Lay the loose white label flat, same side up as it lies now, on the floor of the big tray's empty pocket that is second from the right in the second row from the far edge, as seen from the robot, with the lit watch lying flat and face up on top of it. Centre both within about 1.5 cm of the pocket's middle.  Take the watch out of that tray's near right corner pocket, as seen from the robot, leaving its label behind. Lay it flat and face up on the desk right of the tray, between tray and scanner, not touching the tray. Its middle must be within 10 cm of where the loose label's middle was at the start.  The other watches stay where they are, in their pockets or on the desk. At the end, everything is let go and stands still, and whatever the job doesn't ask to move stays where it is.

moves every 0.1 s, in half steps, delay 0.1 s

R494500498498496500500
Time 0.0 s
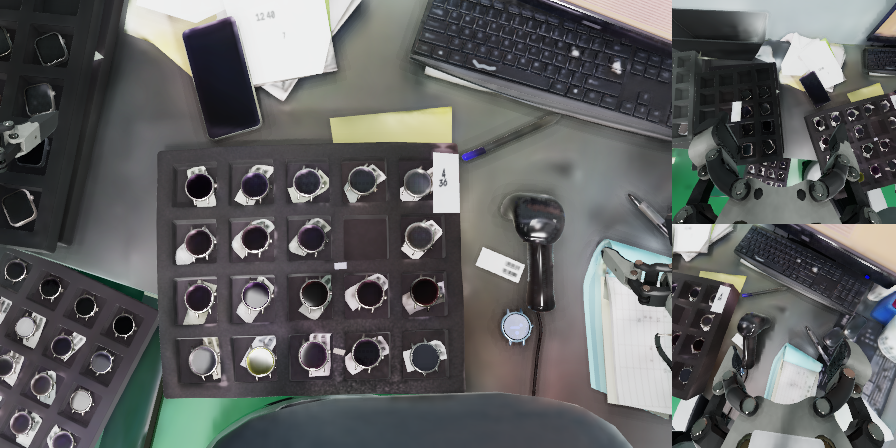C580 R594707283477562575596504527121e583689165 L421666311520561577596502473121e400675200

R486500499494492498500
R470502497488482495489
R458500498484474493489
R442498497479464489481
R432500495475458485487e617468553
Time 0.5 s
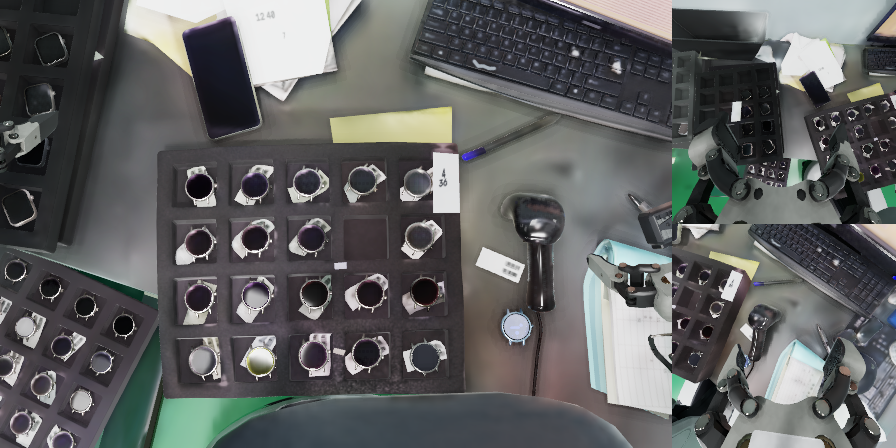C580 R587708281468571563591505540109e591688170 L421666311520561577596502473121e400675200

R428504495475454481479e627456568
R430512491475452475485
R430514493477452475476
R428516495479454475483e575452615
R436516499483458477479e573436613
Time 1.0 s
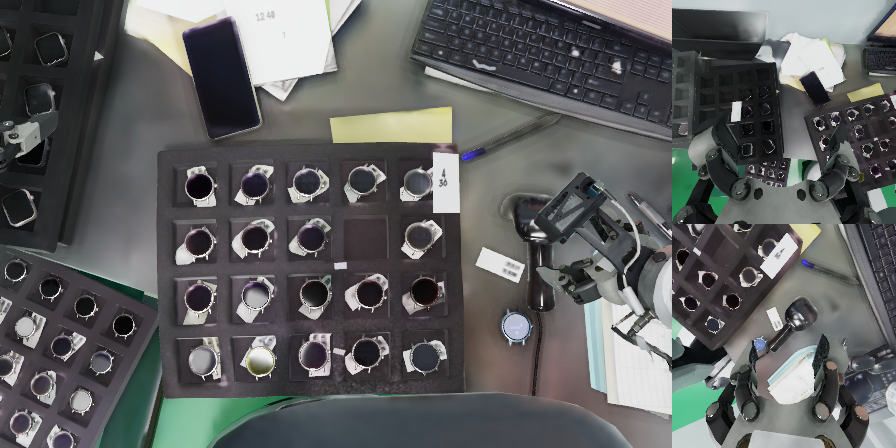C580 R568711278462588530569505572077e614680189 L421666311520561577596502473121e400675200

R450518496487462475486
R462514500491470478485
R466510502493476484491e520454577
R480506503497486488493
R490502504500490492500
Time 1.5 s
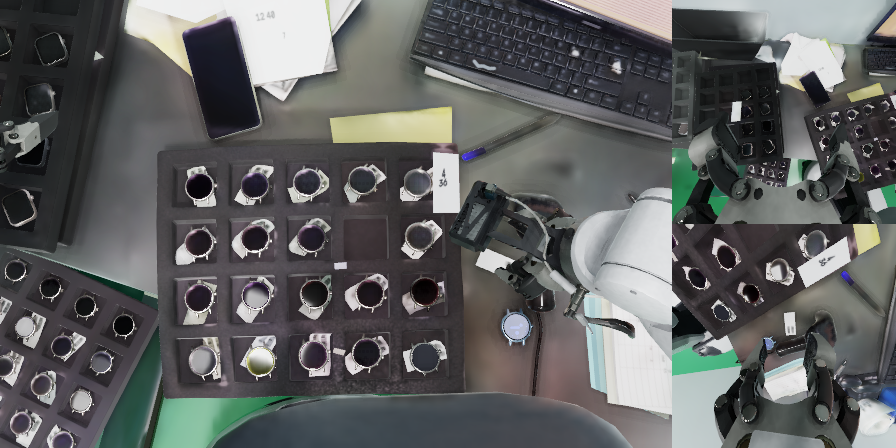C580 R557714277472595511547504588053e624669212 L421666311520561577596502473121e400675200

R496500502e505486516
Re506488508
R504500502
hold
hold
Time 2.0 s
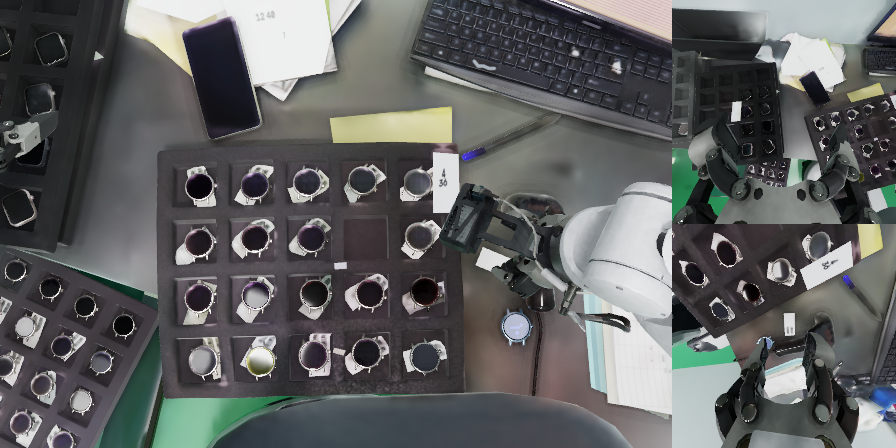C580 R556715277474596510544503590051e624666215 L421666311520561577596502473121e400675200

R500504500498500496500
R498508500496500492500
R494520502493500484495
R496528504489500476495
R496540506484498467491e485428607
R496546510484496459493
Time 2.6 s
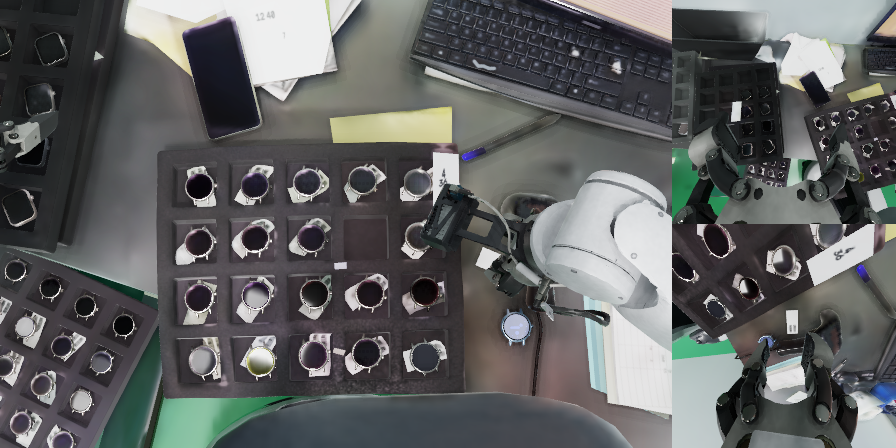C580 R555719276484599503546505589047e624662224 L421666311520561577596502473121e400675200

R497554512484494457490
R495558514484494459494
R499562512491496472500
R502562510497498488500e462492534
R512554505e485490515
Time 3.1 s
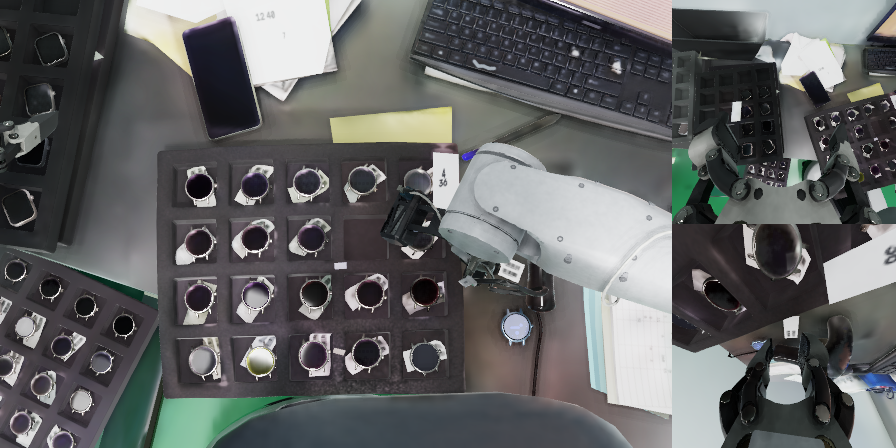C580 R555732278516598489545503589036e609649250 L421666311520561577596502473121e400675200

R520542505
R516526505
R510518502
R506510500e496482510
R504504498e496480510
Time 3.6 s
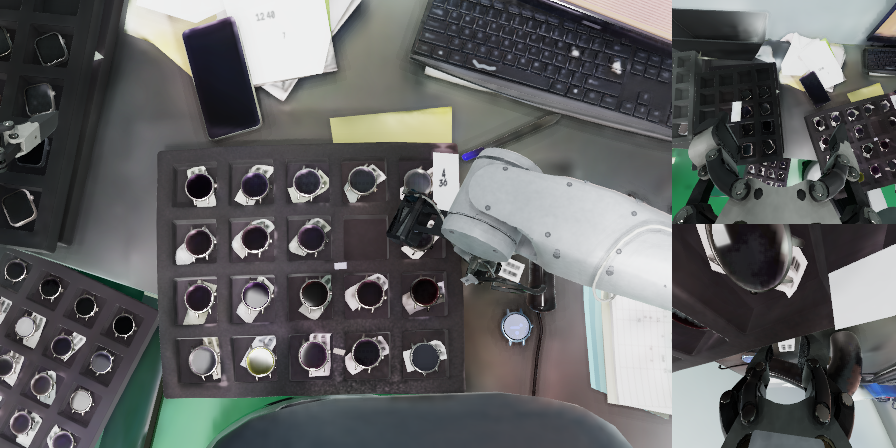C580 R558742279517598488545503589036e608649251 L421666311520561577596502473121e400675200

R504498504
hold
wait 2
R500502500
R500506500
R500508500
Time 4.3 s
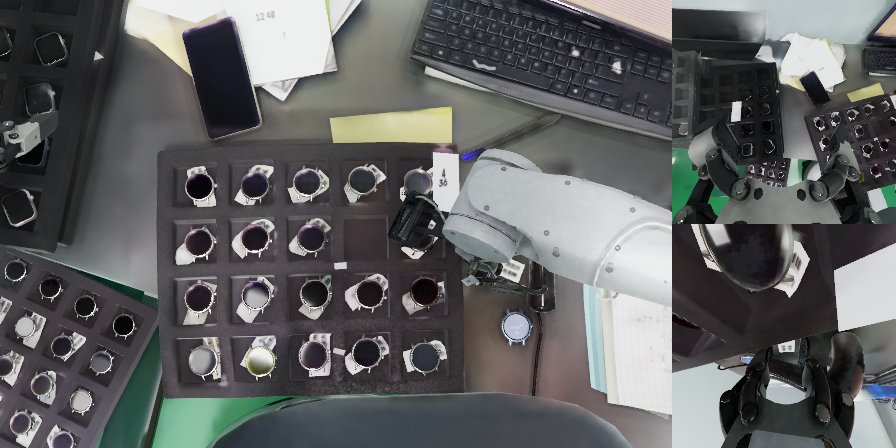C580 R558742279517598488545503589036e607646253 L421666311520561577596502473121e400675200

R500508498e491480512
R500508498e489476517
R504502504
R502502504
R500504500
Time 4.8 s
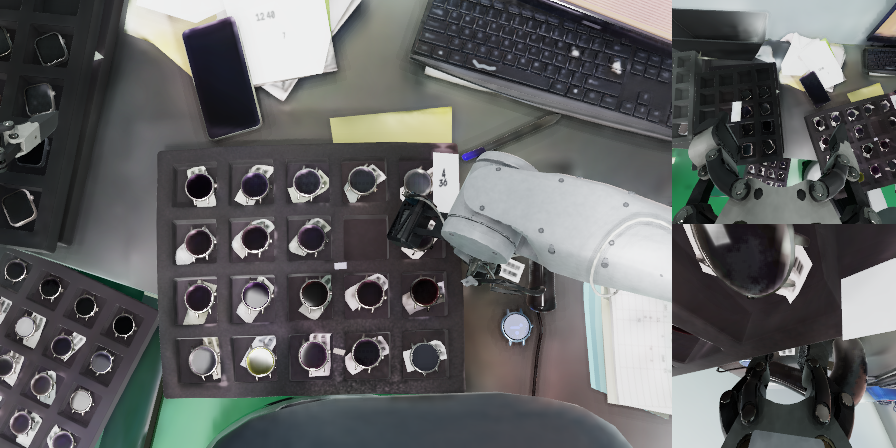C580 R558744279517598488545503589036e606643254 L421666311520561577596502473121e400675200

R500506500e490486510
R500500500
hold
hold
hold
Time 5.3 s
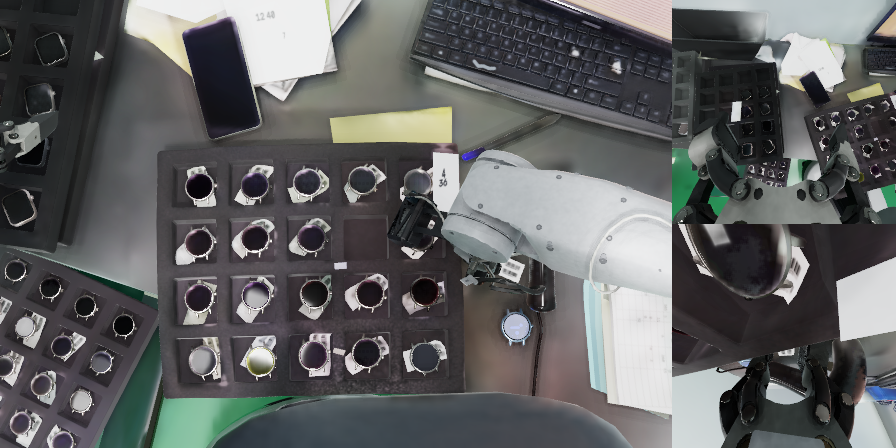C580 R558744279517598488545503589035e605641256 L421666311520561577596502473121e400675200

R500502498500500500480
R500504498500500500480
R500504498500500500488
R500502498500500500493
R500502498500500500493
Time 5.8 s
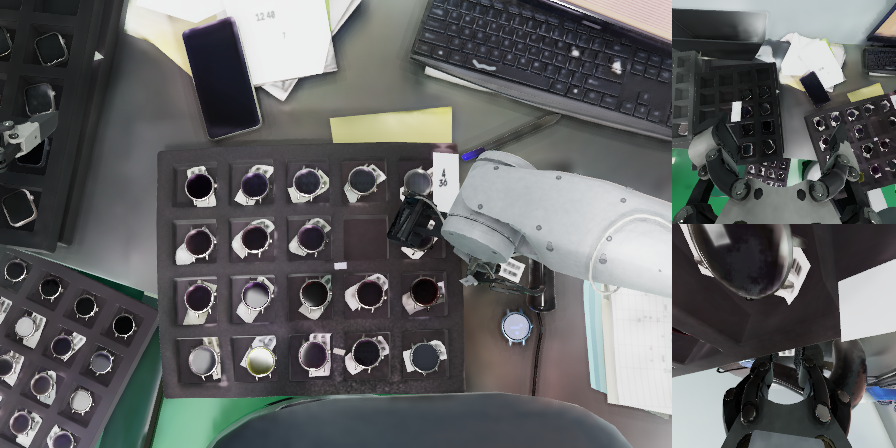C580 R558744279517598488545503589023e605641256 L421666311520561577596502473121e400675200

R500502500500500500493
R500496494
R497492488
R495484484
R491476484
R489474486500500500504e498472508
R487472489e494468510
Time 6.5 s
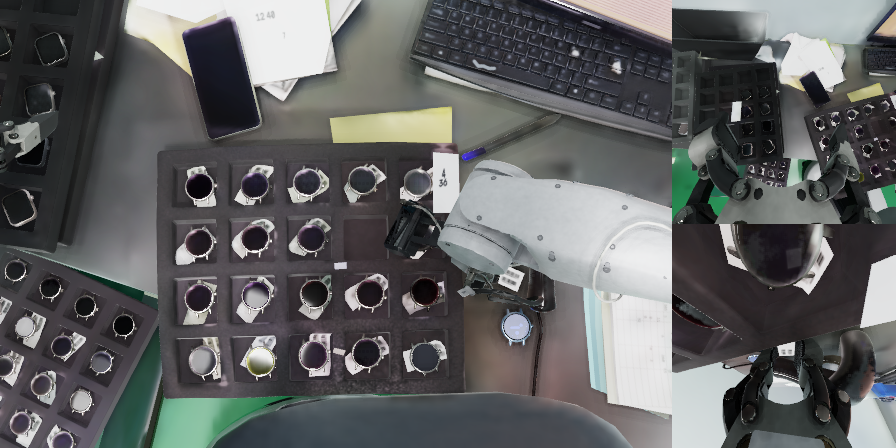C580 R557741275517598488545503589023e606640255 L421666311520561577596502473121e400675200

R491464488500500500490
R491458484
R487448489500500500504
R482440495e496456508
R476450503502498502490e489454513
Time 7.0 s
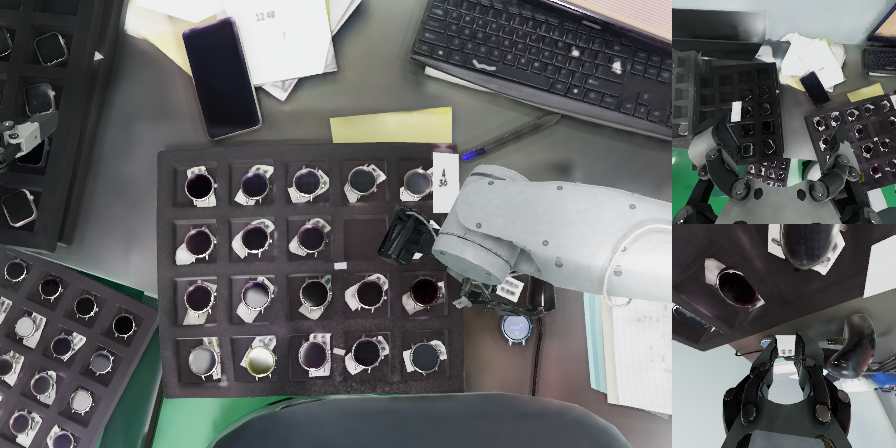C580 R554732271517598487546504589023e606634257 L421666311520561577596502473121e400675200

R474462509504496502490
R459480512504488508504
R441490519505482512500
R421496526507474518490e461492520
R409500532507468522490e457496520
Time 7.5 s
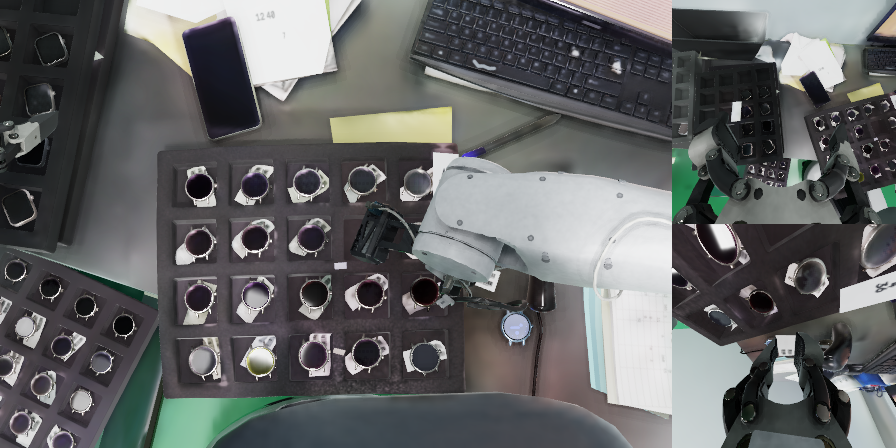C580 R543726274511599492536504593023e601628260 L421666311520561577596502473121e400675200

R409500534507468520504
R407502534505470520500
R417502526503472518490
R429502523503476516490
R445500519501482514504e480524505
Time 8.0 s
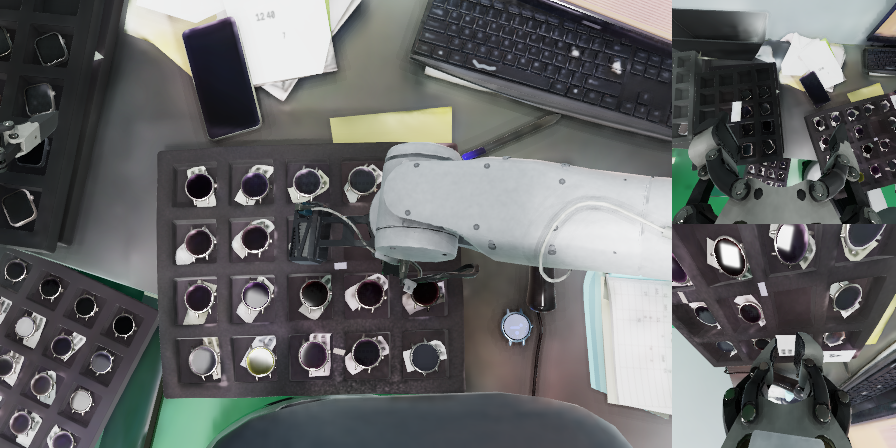C580 R521727283495600497509503600023e591630264 L421666311520561577596502473121e400675200

R457500514498486510500e484526503
R470502509498492508490
R478500507500496506490
R492500502500498502504
hold
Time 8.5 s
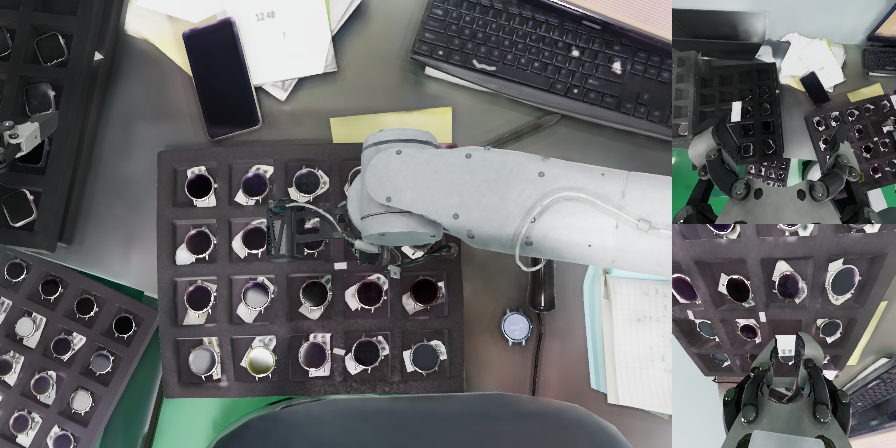C580 R513727286487599496499504600023e588633264 L421666311520561577596502473121e400675200

R498498502500500500490
R498498502
R500500500500500500504
R500500500
hold
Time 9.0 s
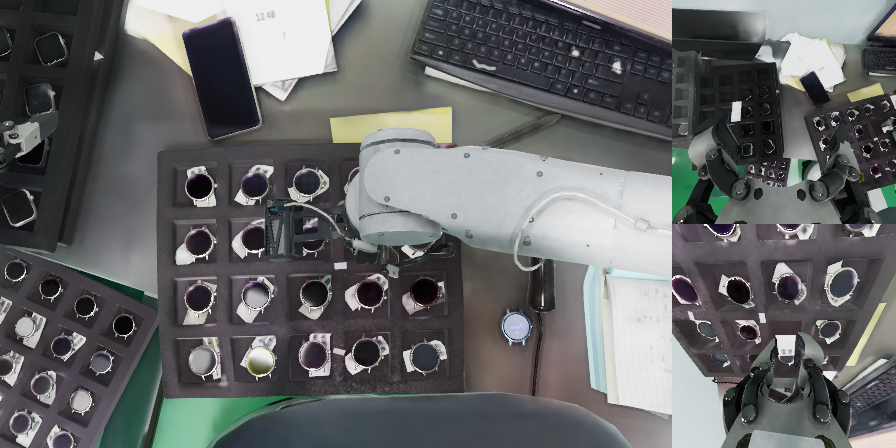C580 R512727286487599496499503600023e588633264 L421666311520561577596502473121e400675200

R500506500500500504490
R500514500500500508490
R502528500499502514504
R502538496499502516500
R506536496498502510500
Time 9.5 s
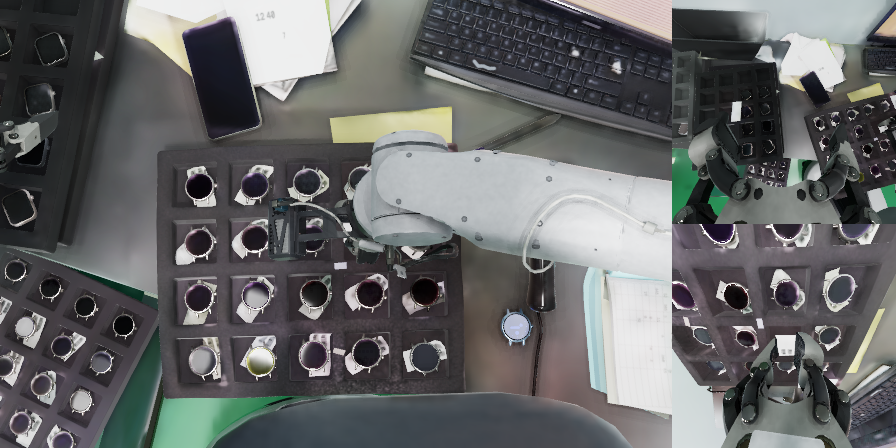C580 R511730287481598497499503600023e590635264 L421666311520561577596502473121e400675200

R506530496
R504524500498500500490
R502520500
R500512500500500500514
R500504498500500500506e502510496
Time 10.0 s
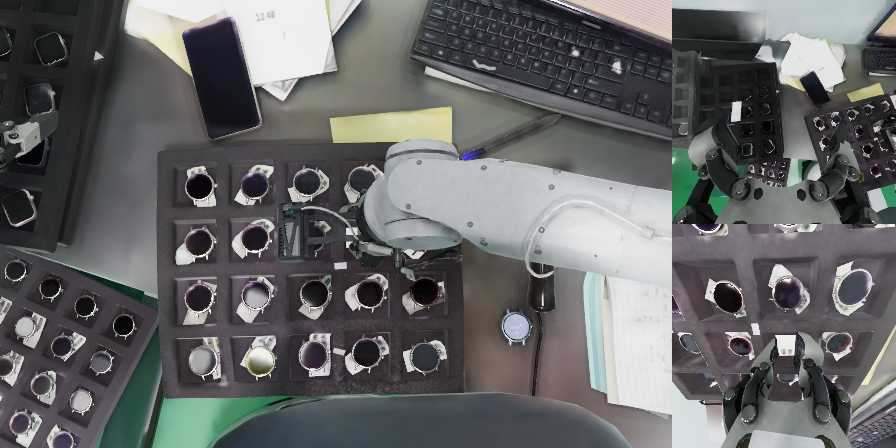C580 R512737286477597496499504600024e591639262 L421666311520561577596502473121e400675200

hold
hold
hold
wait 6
R500492500
R500482500500500496500
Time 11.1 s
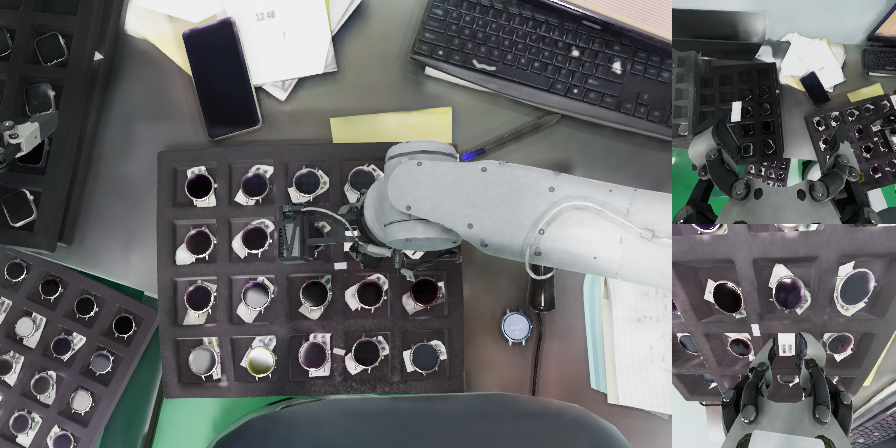C580 R512737286477597496499504600029e592640262 L421666311520561577596502473121e400675200

R502462500502498492504
R502446500502496490500
R524450489502484490507
R547462480504474490505
R579478466503462488508e557484479
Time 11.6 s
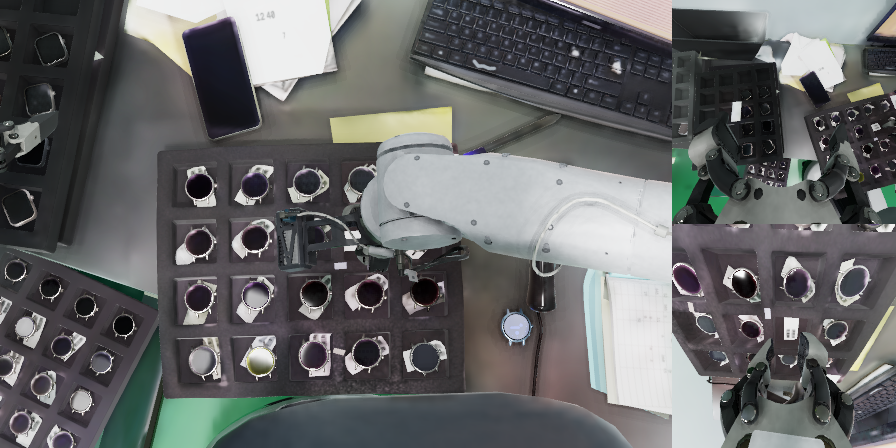C580 R514729284484599494494505600033e592635263 L421666311520561577596502473121e400675200

R594488456503454488506e571490469
R604494449504452492507
R610496445504450492500
R610498447504450492500
R604500447504452494500
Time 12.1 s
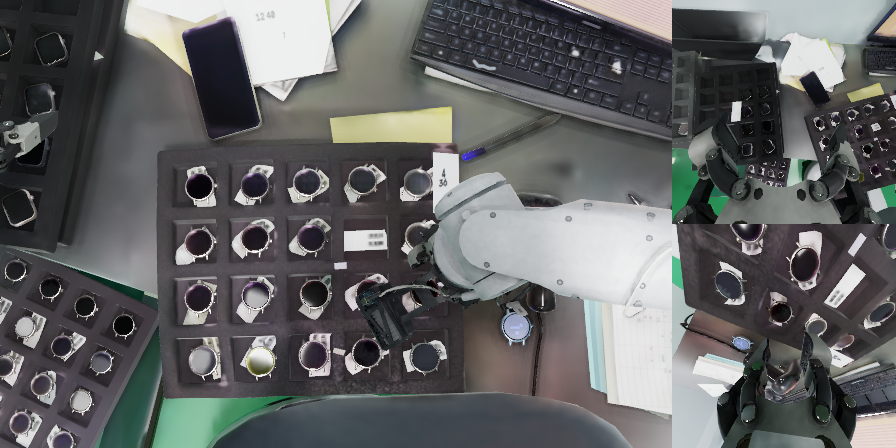C580 R541726273497600495448503585044e611631253 L421666311520561577596502473121e400675200

R594502452504458496500
R584502456504464496500
R568504463502472498500
R556508465500476498500
R543508480502482498500
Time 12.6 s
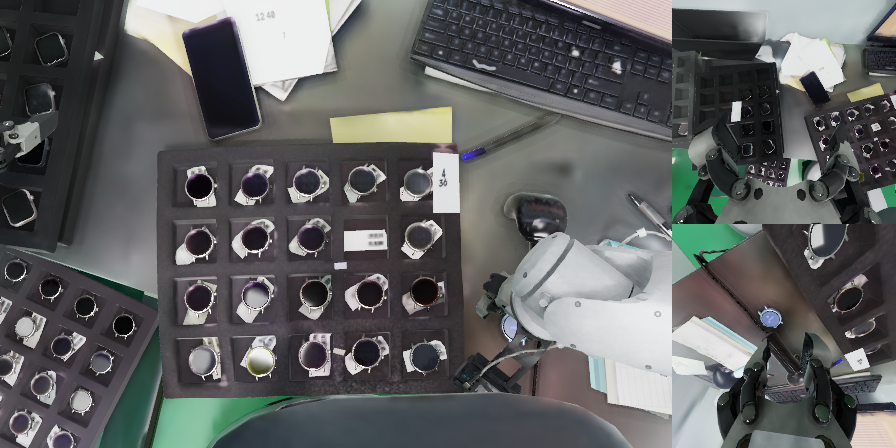C580 R561727263502600498421503561044e626629239 L421666311520561577596502473121e400675200

R531508487502488498500
R516512493e498480502
R506514496e489480515
R502508504
R502502504
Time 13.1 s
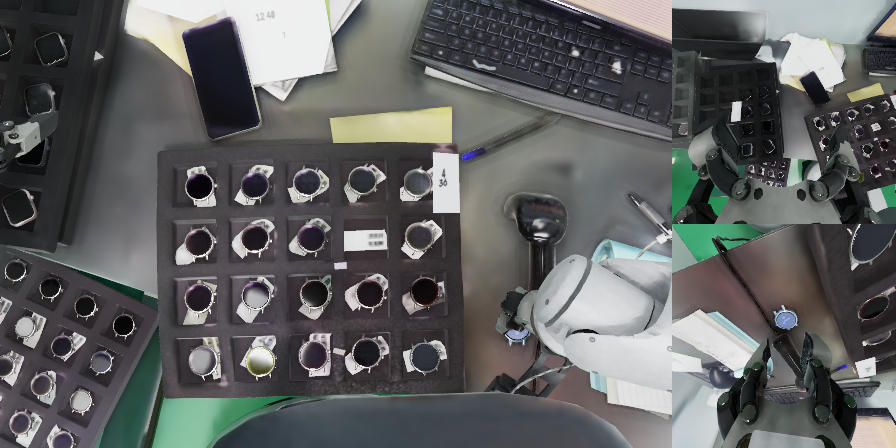C580 R565729260503600499417503555044e627623237 L421666311520561577596502473121e400675200

R500500504
R500498504
hold
hold
hold
hold
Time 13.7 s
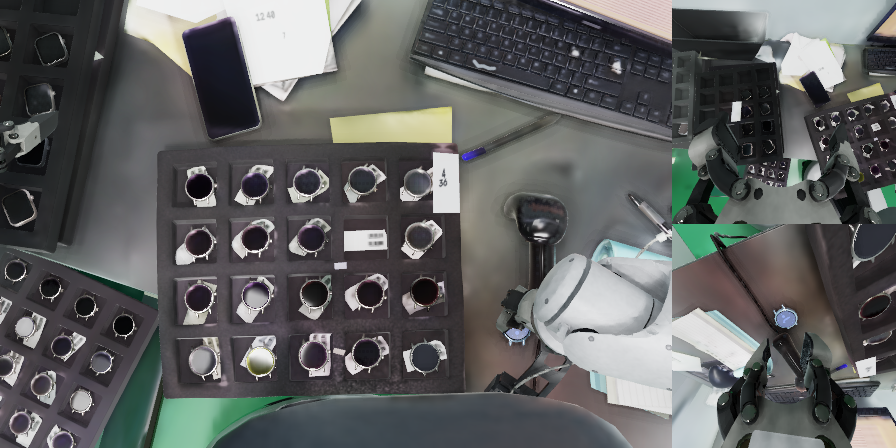C580 R566729260503600499417503555044e627623238 L421666311520561577596502473121e400675200

R500510500
R500520498
R500540494
R500554494e468500540
R500552492e464494542
R506540496
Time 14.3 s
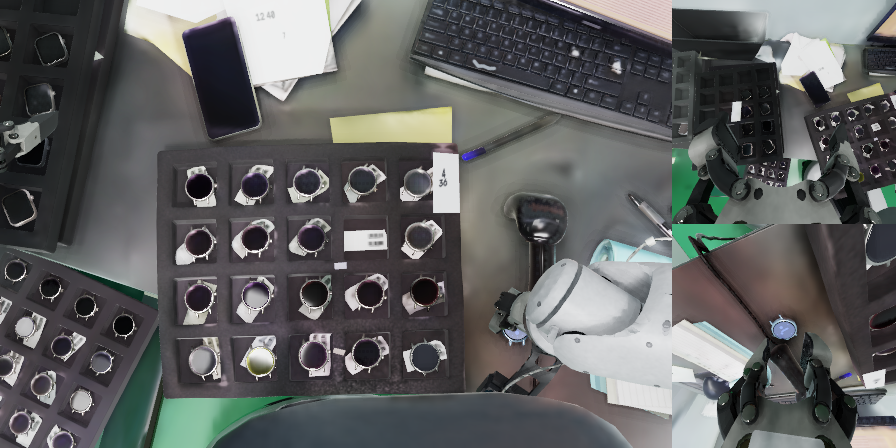C580 R565738260502600500417502556044e624624242 L421666311520561577596502473121e400675200

R502528498
R502522494
R500512496498500500487e485494517
R500506498500500500487e487490513
R502500502500498498491
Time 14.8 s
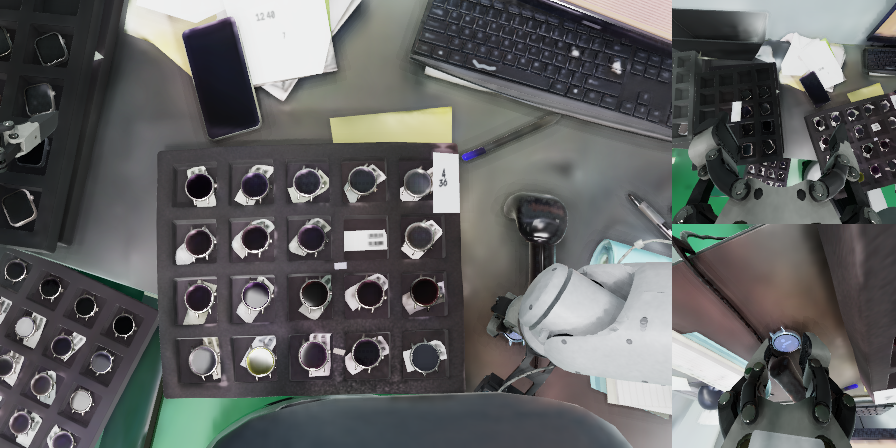C580 R565743260503600499417503556040e620624246 L421666311520561577596502473121e400675200

R500500500500500500494
R500500500500500500494
R500500500500500500494
R500500500500500500504
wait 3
R500492500
R500484500
R500462500
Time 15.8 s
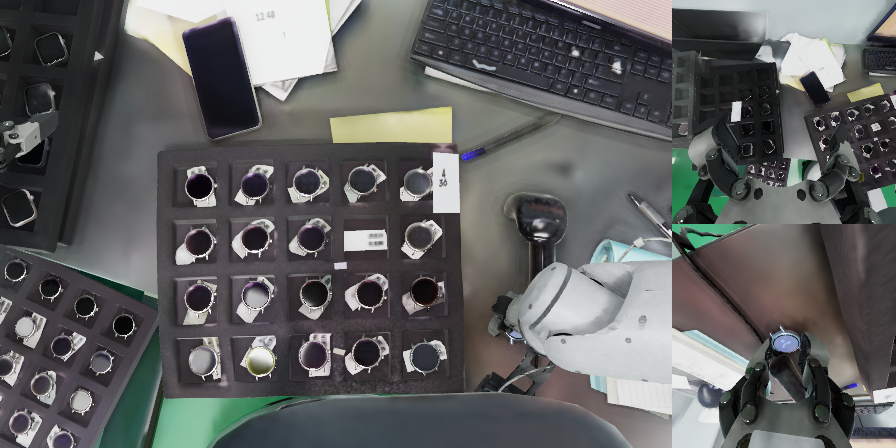C580 R565742260503600499417503555037e619622247 L421666311520561577596502473121e400675200

R500444500e504450492
R486436509502506500500e494444498
R477434517502510500500
R453450532502522500500
R434464543502534500500
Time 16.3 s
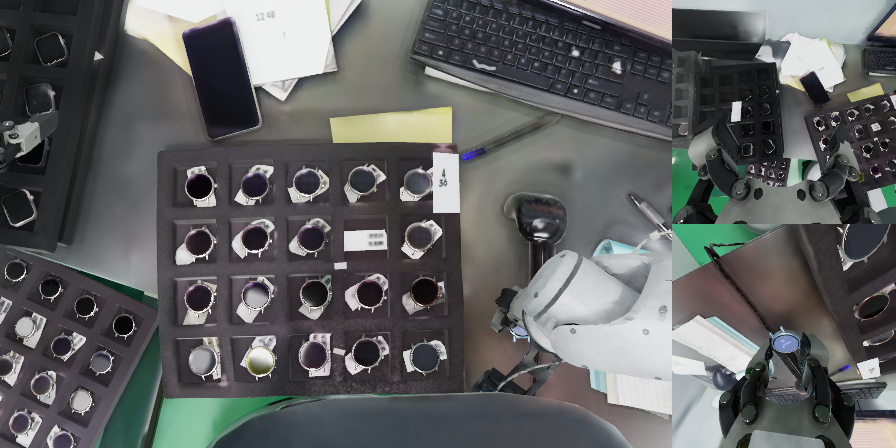C580 R563729261504600498421504562037e618614247 L421666311520561577596502473121e400675200

R414480552502540500500
R406492554502544500500
R402498557502546500500
R400500555502548500500
R404504552500546500500
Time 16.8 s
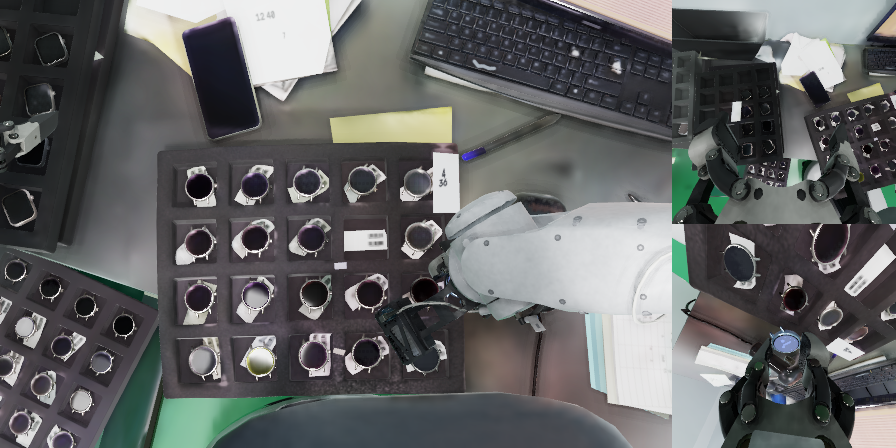C580 R542725273503600498454503589037e601613258 L421666311520561577596502473121e400675200

R408506548500542500500e431542531
R418506542502538500500e441546525
R425508531500534502500
R439508527498528502500
R449508524500522500500
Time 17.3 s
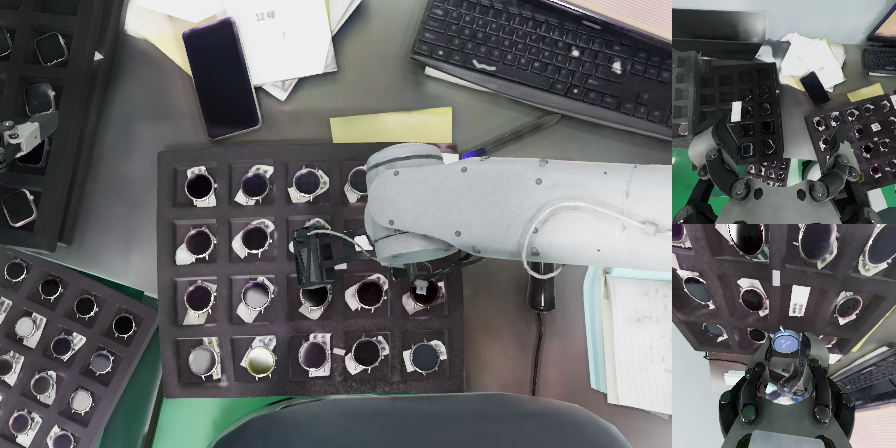C580 R523726283502600497489503599037e585621265 L421666311520561577596502473121e400675200

R465510518500516500500
R472512509500512500500
R486514505500506500500
R492514498e498520500
R498510498e502516500
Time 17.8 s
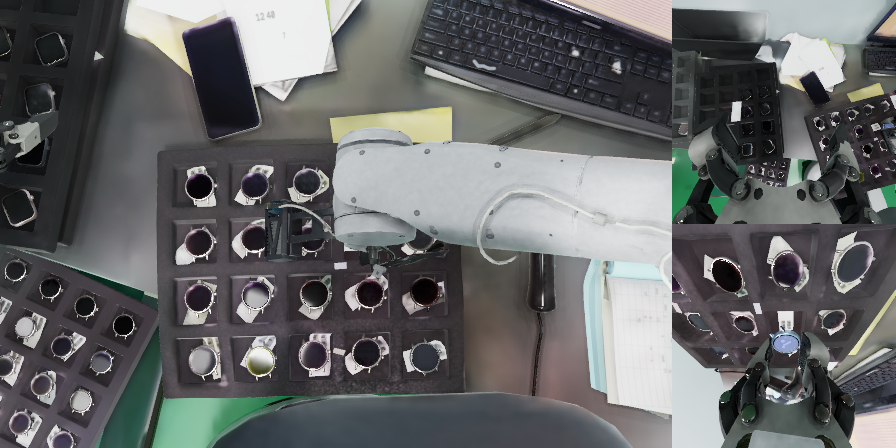C580 R516728286502600497500503600037e578625267 L421666311520561577596502473121e400675200

R498506496
R500502500
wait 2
R500508500
R500514500
R500528500
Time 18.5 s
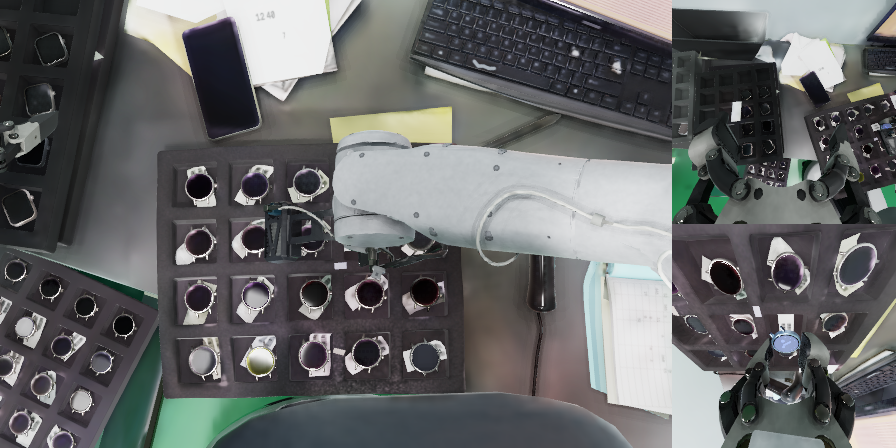C580 R516730286502600497500503600037e578627267 L421666311520561577596502473121e400675200

R500538498
R500536496
R500532496
R500524498
R500516496
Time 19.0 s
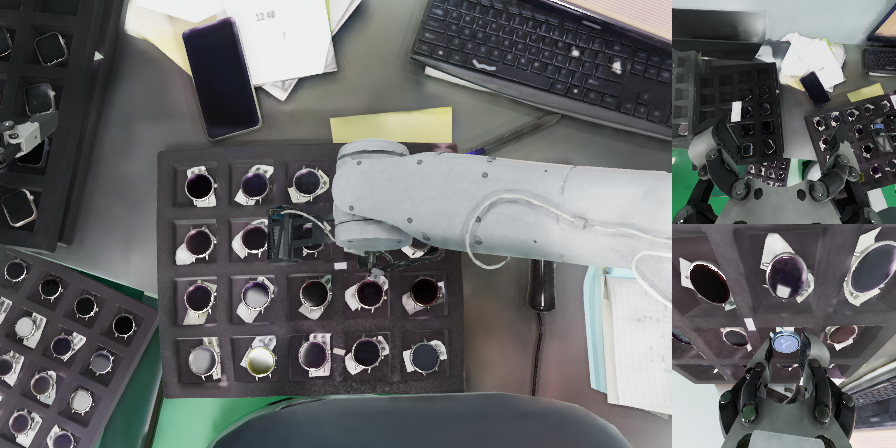C580 R516737286501600497501503600037e577631267 L421666311520561577596502473121e400675200

R500512498
R500510498
R500506498500500500514
hold
hold
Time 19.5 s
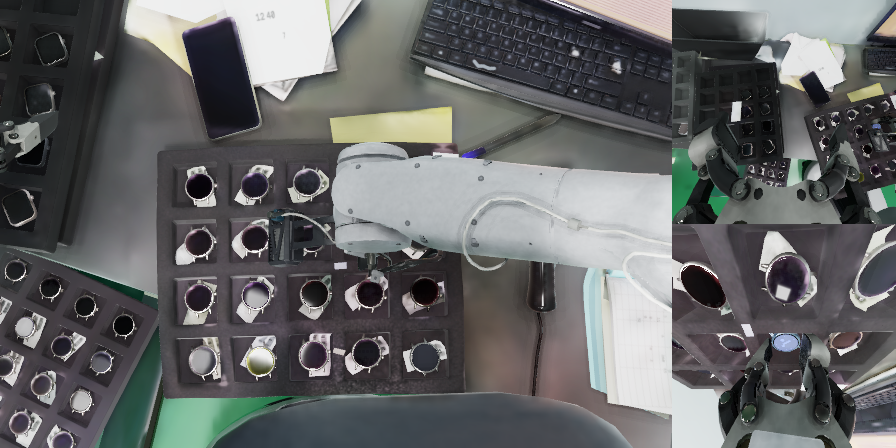C580 R516740286501600497500503600039e576632267 L421666311520561577596502473121e400675200

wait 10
R500494498
R500484498
R500462498
R500444498
R509448488502504500505
R519458479504510500500
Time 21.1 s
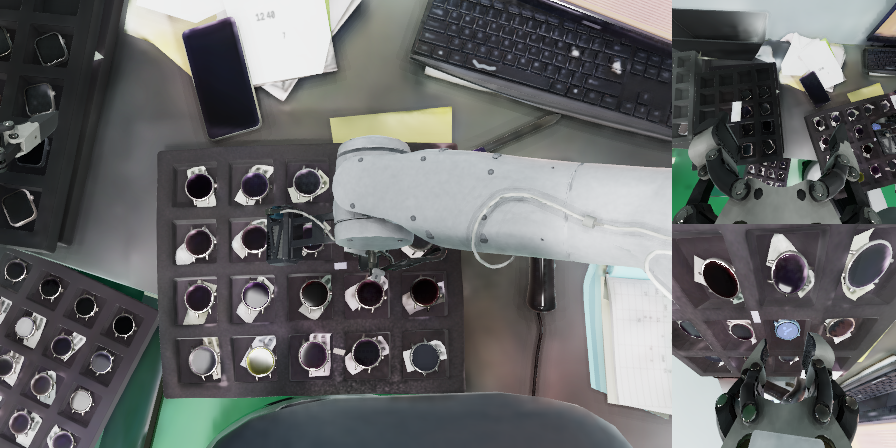C580 R516732286502600497501503600050e579629267 L421666311520561577596502473121e400675200

R538480454508518500520e556494489
R549496442512524499519e565506485
R560506421510528500533
R566508415510530498524
R560508419508526498529
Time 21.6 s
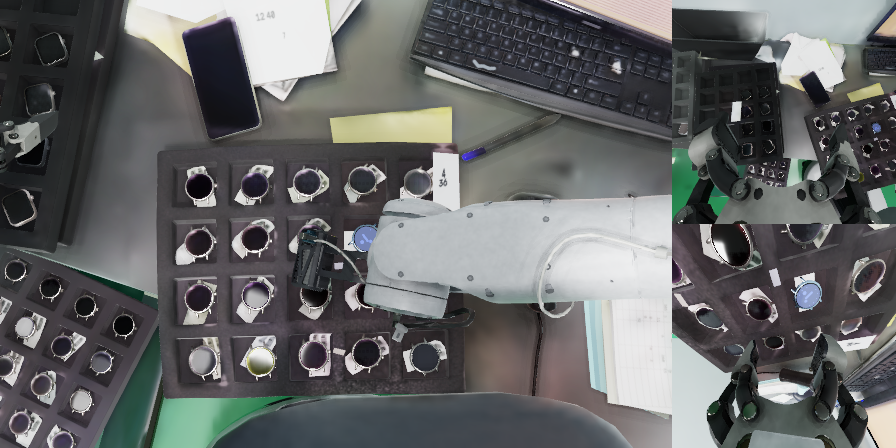C580 R527729273503600507523492597083e591627264 L421666311520561577596502473121e400675200

R553506429508522498518
R541506444506516498519
R532504452504512498511e526520489
R521502469502510498510e518518491
R513504475500506500505
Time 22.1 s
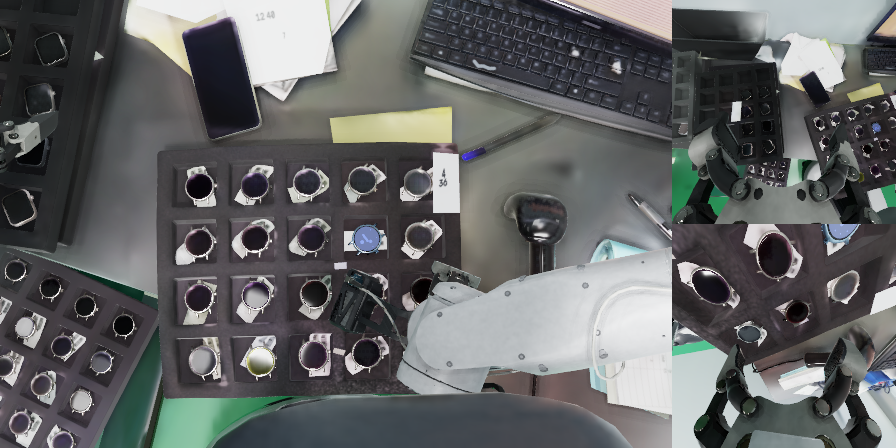C580 R538730259507599514539485591116e599629261 L421666311520561577596502473121e400675200

R506502490
R504500494
hold
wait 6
R498512500
R498522500500498500500
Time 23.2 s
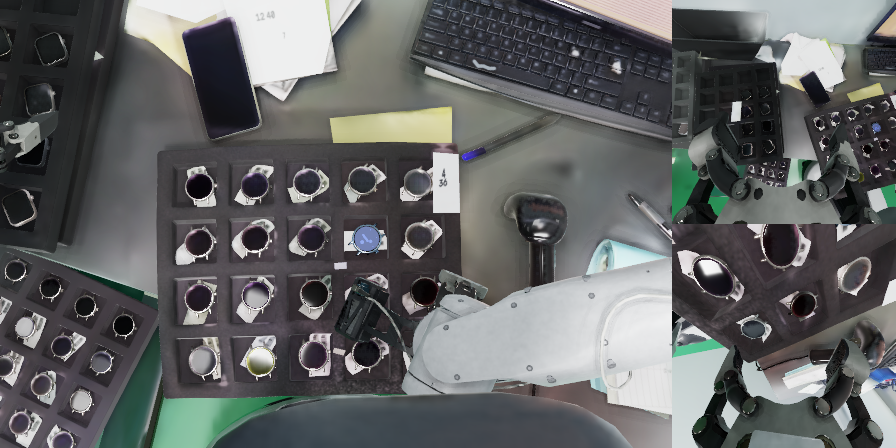C580 R539730257507599514540485590119e600630260 L421666311520561577596502473121e400675200

R500530498
R500530498
R500528496
R500526492
R500522494
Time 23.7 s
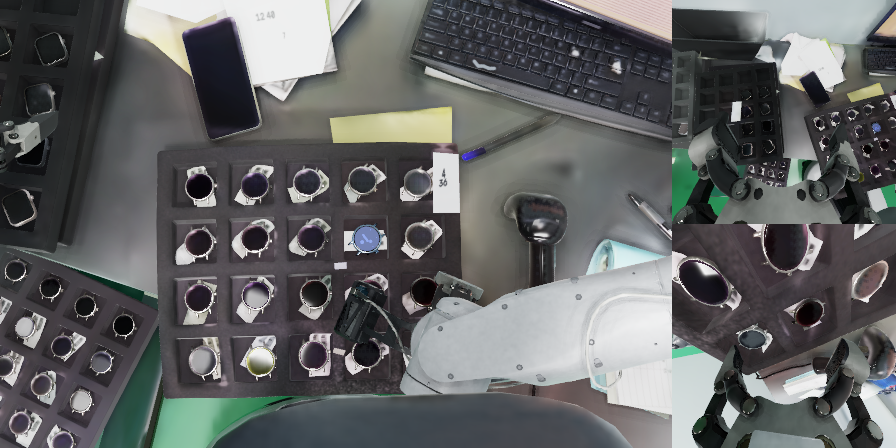C580 R539737257507599514540484590119e599634260 L421666311520561577596502473121e400675200

R500518496
R500512498e502518496
R500508498e504518496
R500506498
R502504502
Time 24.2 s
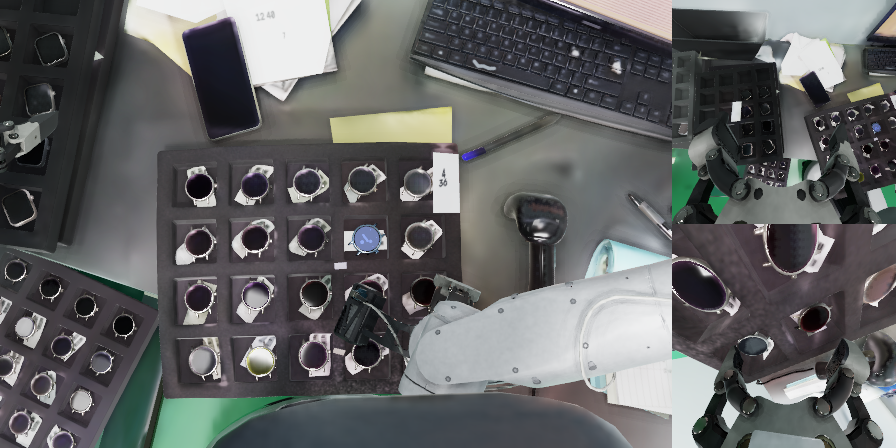C580 R539739257507599514540484590119e599637260 L421666311520561577596502473121e400675200

R504502504
R504502506
R502500504
hold
R500490502
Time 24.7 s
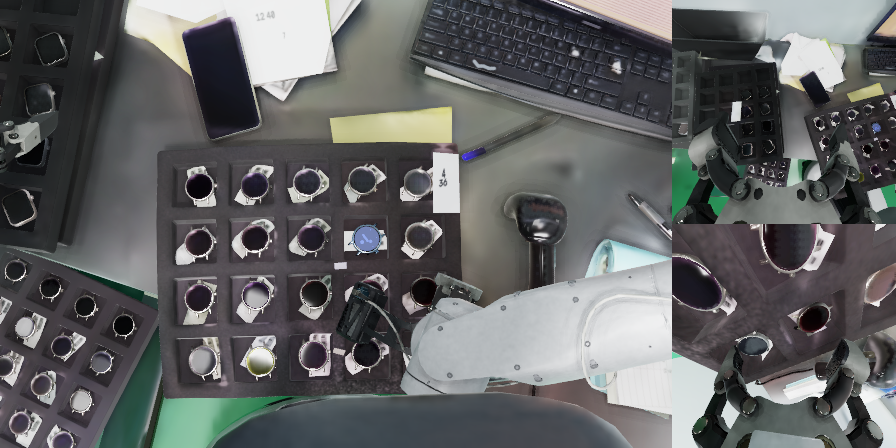C580 R540740257507599514539485591119e600637259 L421666311520561577596502473121e400675200

R500482502
R496468500498496500495
R496460496496494500495
R491468486492480502471e514486495
R487482475488468505474e514492493
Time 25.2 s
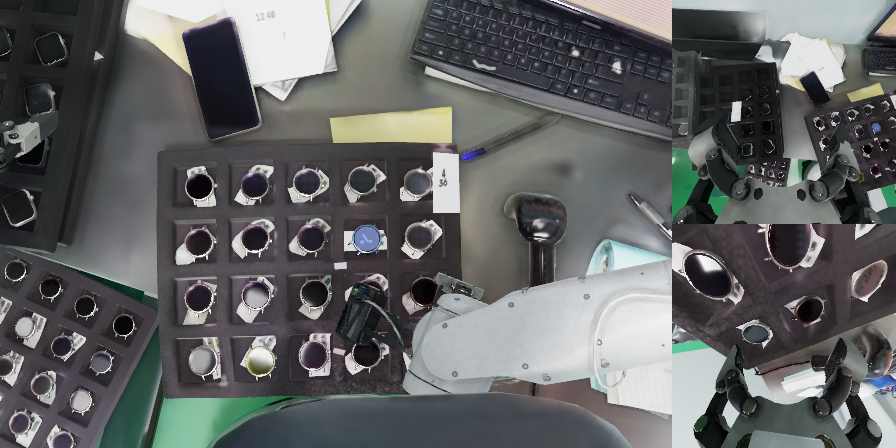C580 R539734256507599511535487593110e601633259 L421666311520561577596502473121e400675200

R487492469486466503460
R487494469484464503470
R489496472486468501464
R491496478488474499477
R493498486492482498482
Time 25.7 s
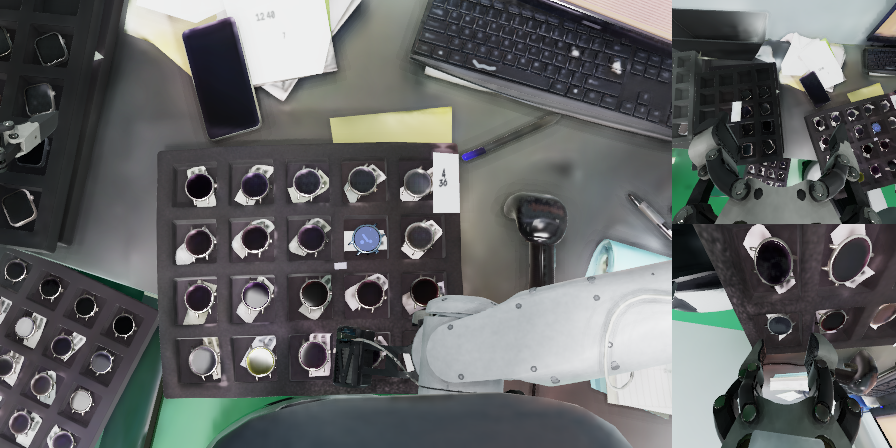C580 R537732249503600499506501600052e602631259 L421666311520561577596502473121e400675200

R496498496496490500492
hold
hold
hold
hold
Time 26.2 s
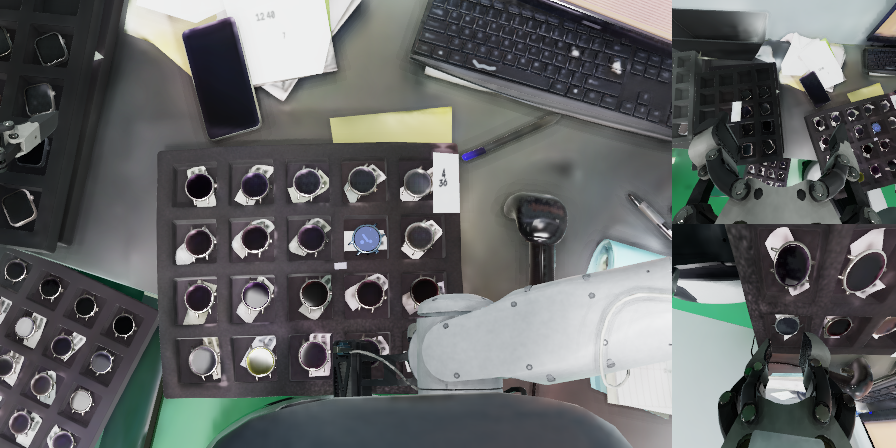C580 R536731248503600496499504600040e601631260 L421666311520561577596502473121e400675200

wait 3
R500514500500500504500
R498526502500500508500
R504532498
R506530496
R504522496
R502518496
